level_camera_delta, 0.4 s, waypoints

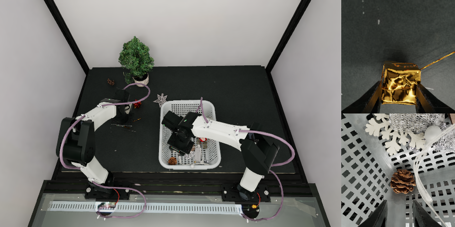R -7 852 334, -25 96 -12, 88 17 -44, 26. L -264 896 514, -3 97 23, 99 5 -10, 33. Camera 941, -3 84 54, 100 4 0

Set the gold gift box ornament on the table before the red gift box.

R496514490496501498499 L503506503500501497495
